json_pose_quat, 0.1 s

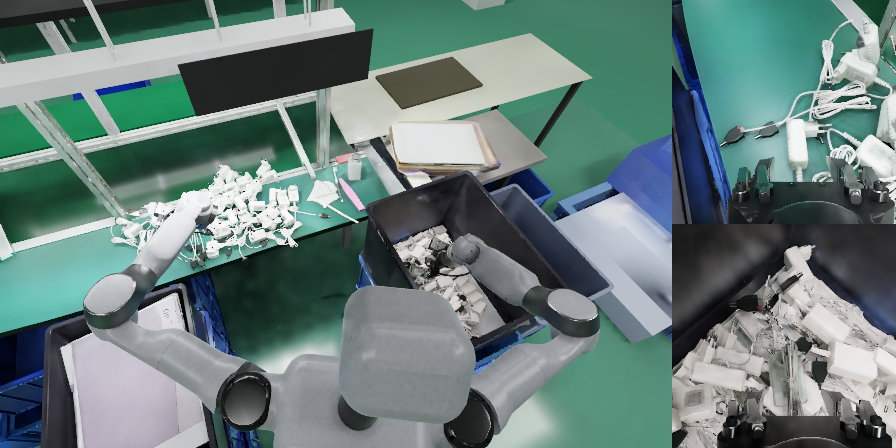R 562 -259 -89, 22 24 -94, 94 -30 14, 59. L 459 655 67, -5 58 -81, 100 9 0, 55. Camera -93 48 1134, 56 3 -83, 10 -99 3
{"right": {"position": [0.562, -0.259, -0.089], "rotation": [0.031, -0.791, -0.589, -0.163], "gripper": 0.059}, "left": {"position": [0.459, 0.655, 0.067], "rotation": [0.224, -0.643, -0.703, -0.207], "gripper": 0.055}}

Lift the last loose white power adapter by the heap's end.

{"right": {"position": [0.563, -0.259, -0.091], "rotation": [0.029, -0.789, -0.592, -0.160], "gripper": 0.068}, "left": {"position": [0.456, 0.667, 0.049], "rotation": [0.227, -0.639, -0.706, -0.207], "gripper": 0.056}}
